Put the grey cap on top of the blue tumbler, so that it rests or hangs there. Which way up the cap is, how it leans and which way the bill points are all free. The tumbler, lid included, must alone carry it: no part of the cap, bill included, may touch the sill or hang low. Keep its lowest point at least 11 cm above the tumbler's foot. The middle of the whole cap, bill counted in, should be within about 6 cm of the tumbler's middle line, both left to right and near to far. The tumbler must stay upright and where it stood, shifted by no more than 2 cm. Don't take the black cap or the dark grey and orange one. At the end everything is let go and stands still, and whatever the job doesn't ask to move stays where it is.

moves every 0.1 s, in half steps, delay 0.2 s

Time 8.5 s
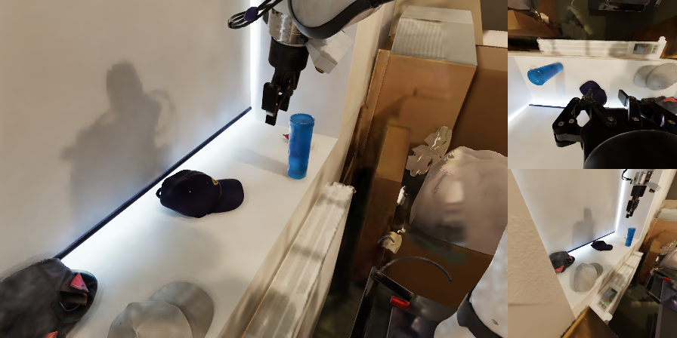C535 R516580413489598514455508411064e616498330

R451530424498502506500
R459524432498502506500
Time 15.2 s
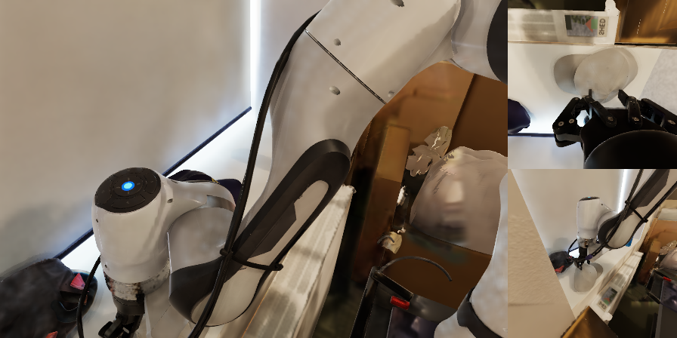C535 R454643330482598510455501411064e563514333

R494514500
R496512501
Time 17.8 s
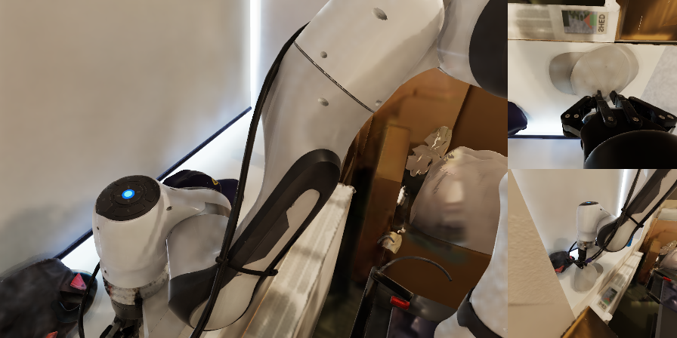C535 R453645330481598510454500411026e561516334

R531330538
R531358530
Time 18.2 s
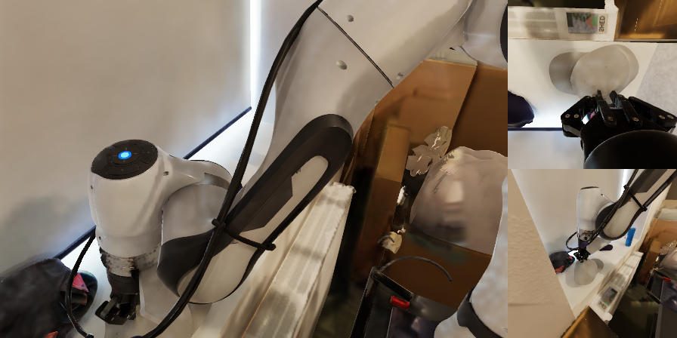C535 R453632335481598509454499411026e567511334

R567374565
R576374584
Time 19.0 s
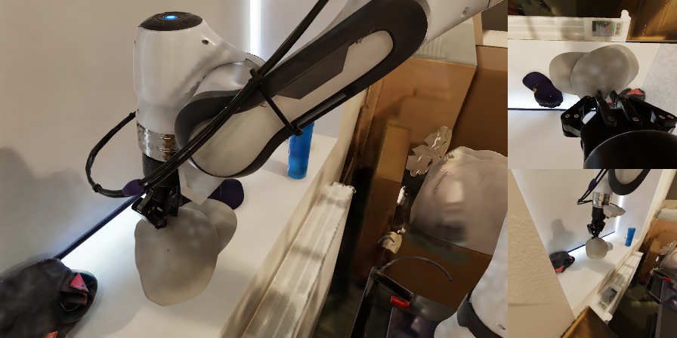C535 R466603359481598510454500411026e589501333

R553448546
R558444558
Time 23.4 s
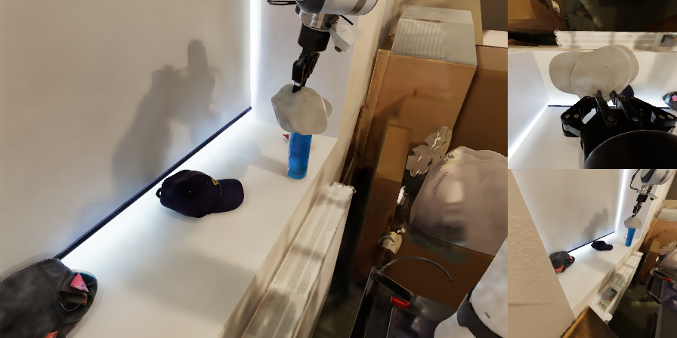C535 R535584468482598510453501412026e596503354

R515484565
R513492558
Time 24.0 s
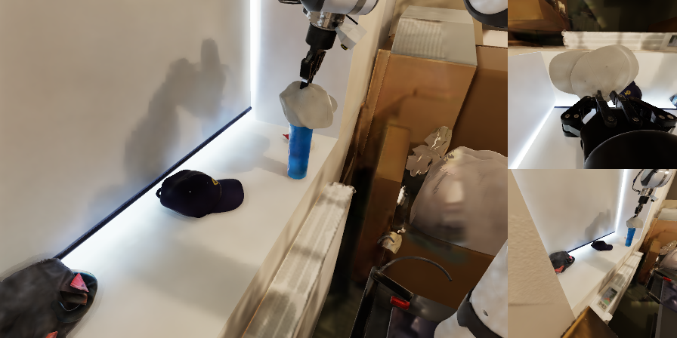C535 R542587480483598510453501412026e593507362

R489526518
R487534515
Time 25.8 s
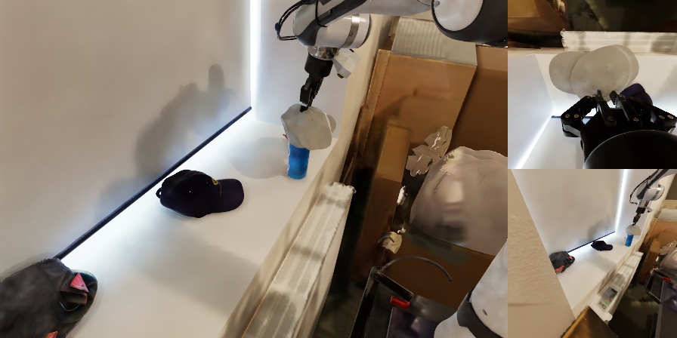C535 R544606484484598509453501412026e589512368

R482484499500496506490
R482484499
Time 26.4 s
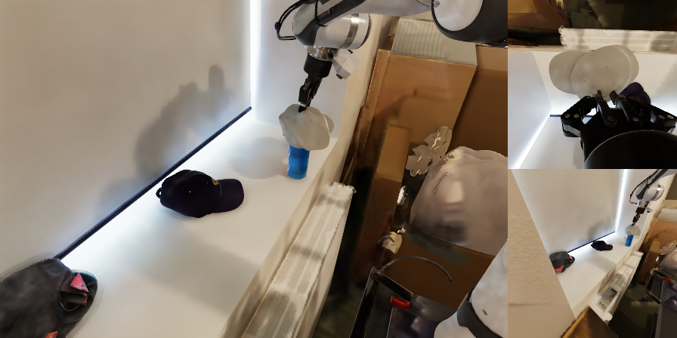C535 R542606484482598509454500411026e588512368

R499492498
R499496496
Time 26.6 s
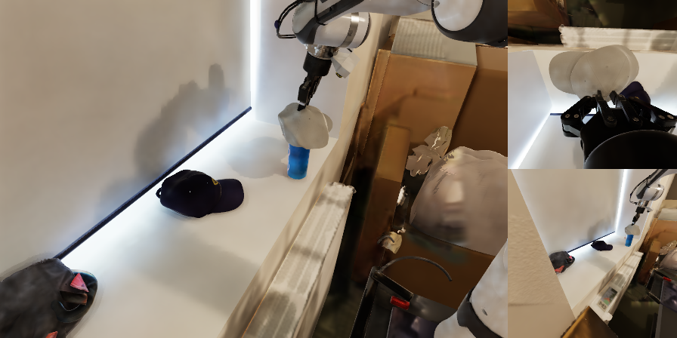C535 R542605484481598509454500411026e588512368

R500498494
R500498494
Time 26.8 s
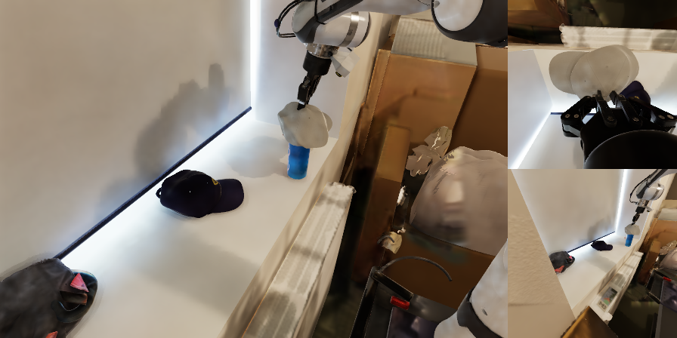C535 R542605484481598510454500411026e588512368

R502498494
R501498496
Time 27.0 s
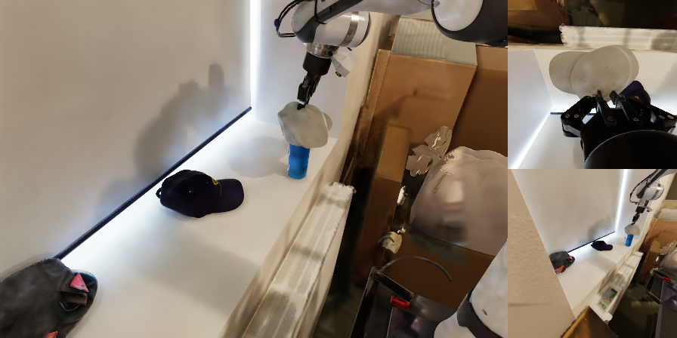C535 R542605484481598510455500411026e588512368

R501498496
hold
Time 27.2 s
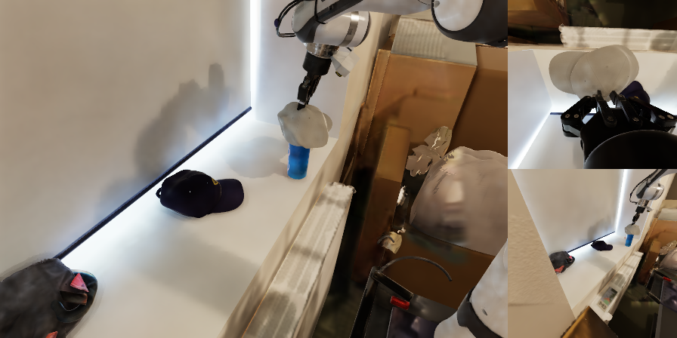C535 R542605484481598509455500411026e588512368

hold
hold
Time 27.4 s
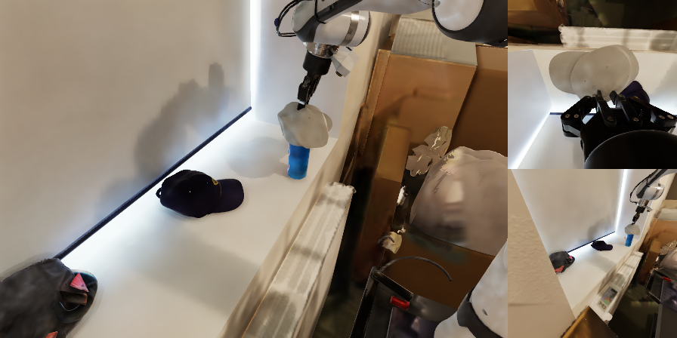C535 R542604484481598509455499411026e589512368

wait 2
R501502498501500498540
R501502498501500498540
R505480497501500498540
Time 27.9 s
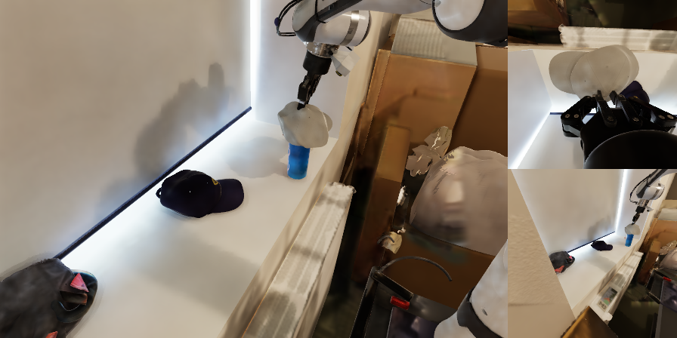C535 R542604484481598509455499411026e589511368

R510460494501502498540
R521414491501502498540
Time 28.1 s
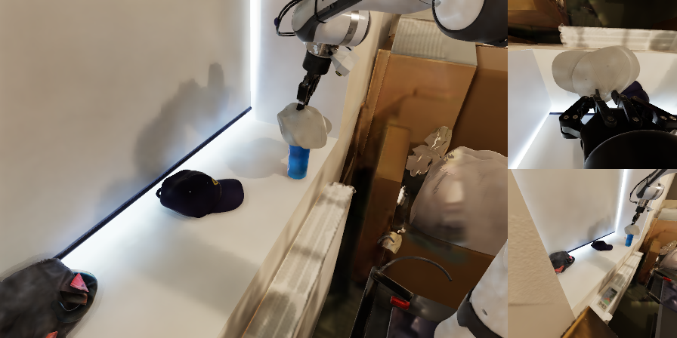C535 R541604484481598509455499411040e589511368

R530376490501502498530
R529398494501502496519
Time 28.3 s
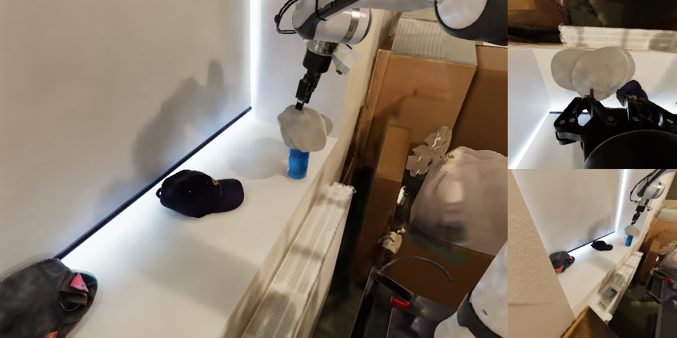C535 R541602483480598509455499411064e589511367

R525434499502502494507
R520480504502504492500
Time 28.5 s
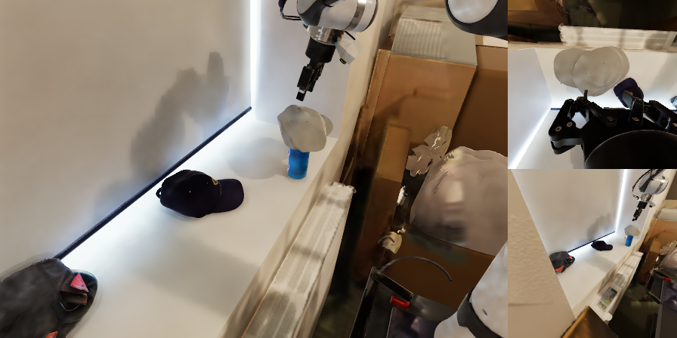C535 R542593482478597508455498410085e591509364

R516508509501504490500
R516518511501504488500
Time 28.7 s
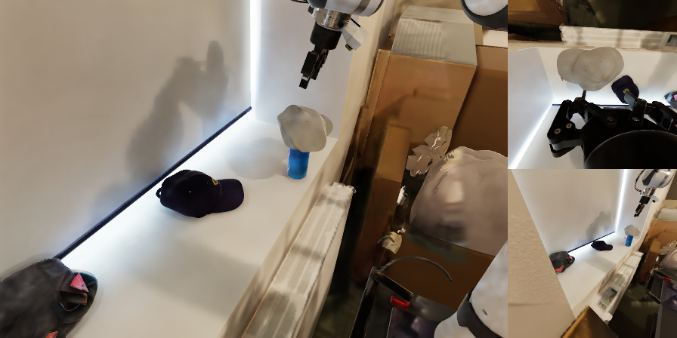C535 R543586481476597509456497410088e594507362

R516518511501504488500
R511518511501504490500
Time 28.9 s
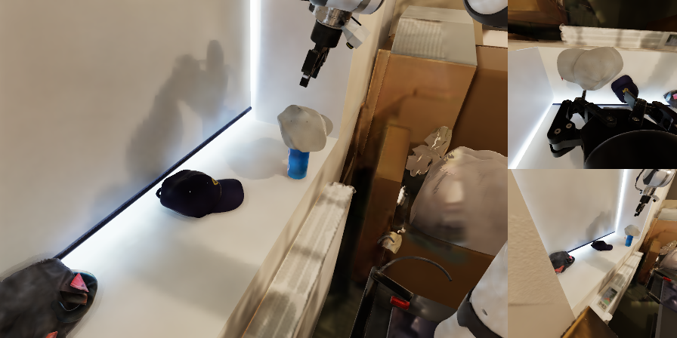C535 R543585481477597509456497410088e594507362

R504514509500502494500
R500508508
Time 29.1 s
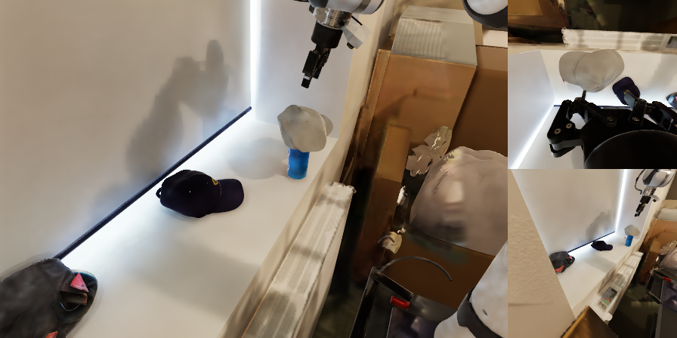C535 R545586481479597509455499411088e594507362

R500500508
R499494510
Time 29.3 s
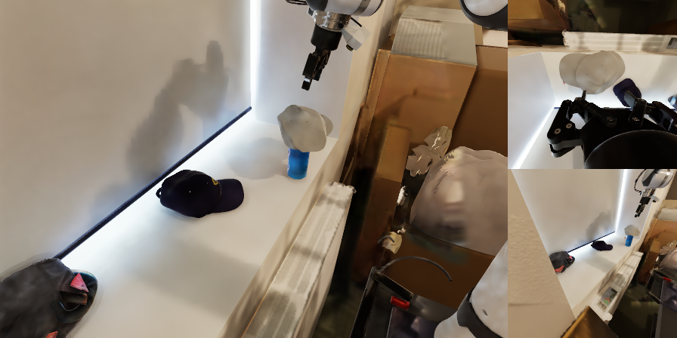C535 R545588481481598508454499411088e593507363

R498492508
R498494508
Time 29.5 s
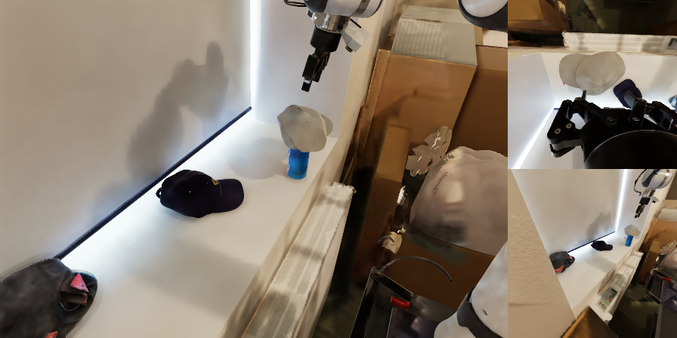C535 R545588481482598508454499411088e593508363

R501498504
hold
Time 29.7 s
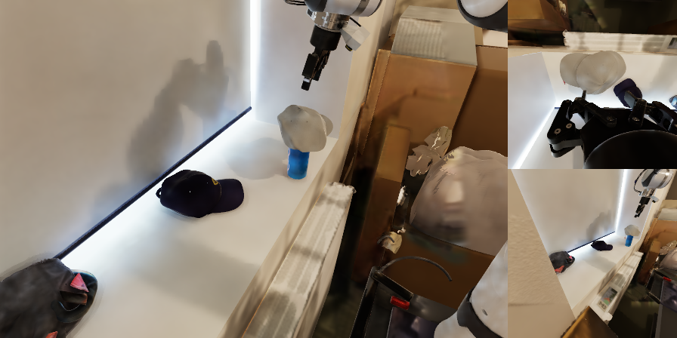C535 R545587482482598509454500411088e593508363

hold
hold
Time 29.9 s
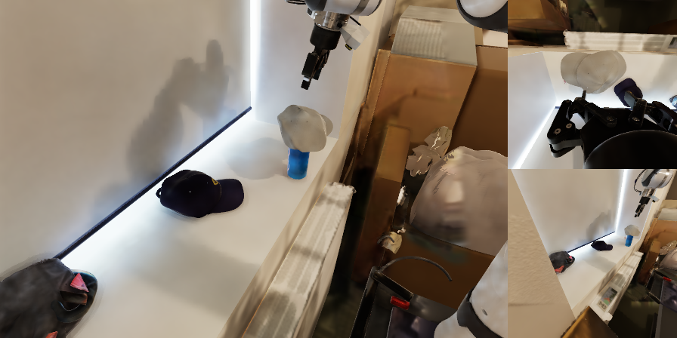C535 R545587482482598509454500411088e593508363

hold
hold
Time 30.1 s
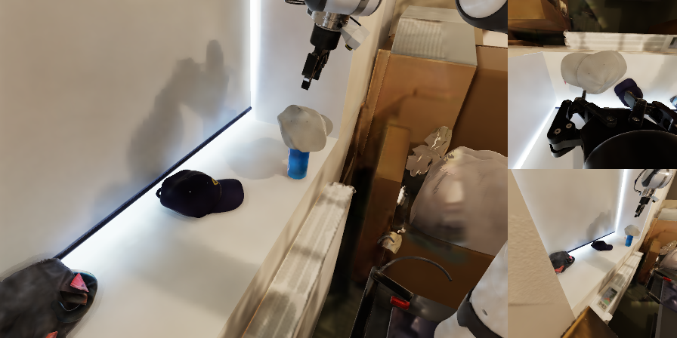C535 R545587482482598509454500411088e593508363

hold
hold
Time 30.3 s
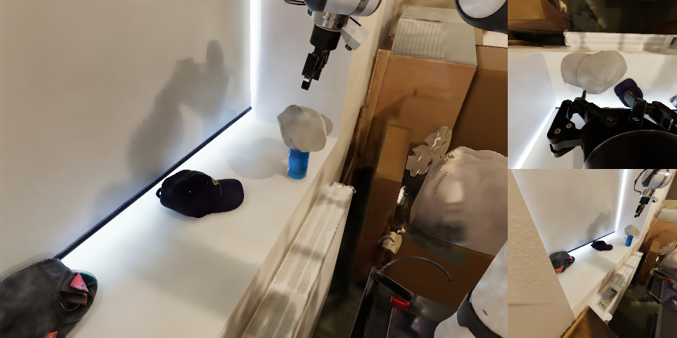C535 R545587482482598509454500411088e593508363

hold
hold
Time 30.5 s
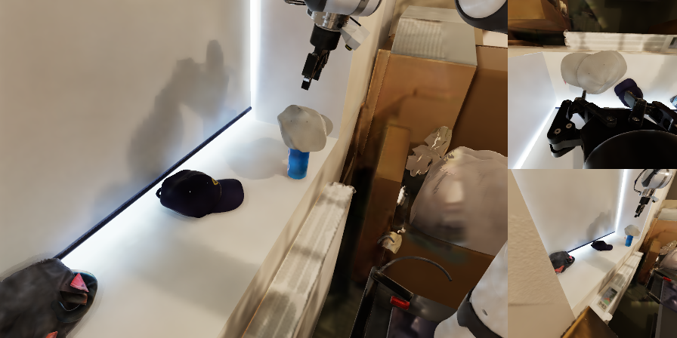C535 R545587482482598509454500411088e593508363

hold
hold
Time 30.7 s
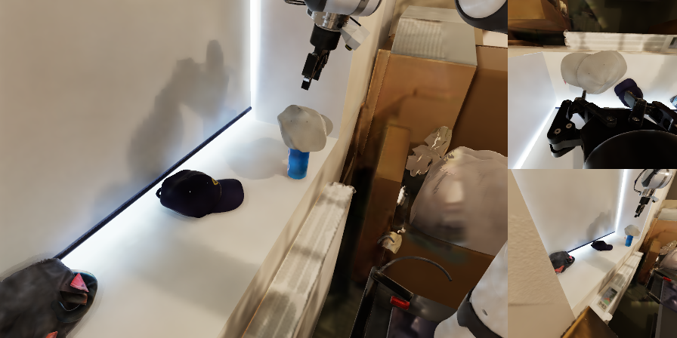C535 R545587482482598509454500411088e593508363

hold
hold
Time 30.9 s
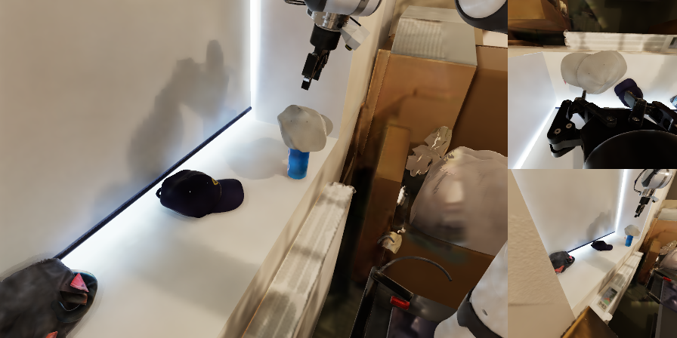C535 R545587482482598509454500411088e593508363

hold
hold
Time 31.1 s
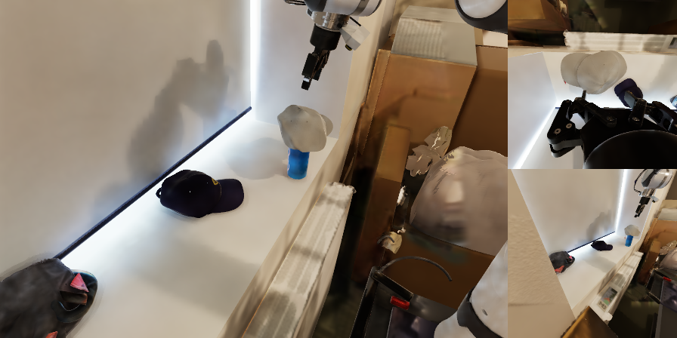C535 R545587482482598509454500411088e593508363

hold
hold
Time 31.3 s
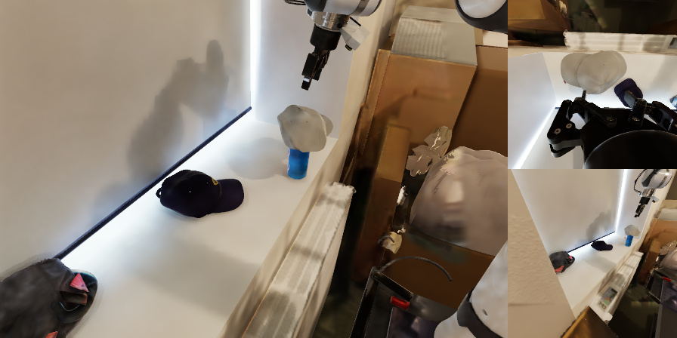C535 R545587482482598509454500411088e593508363

done
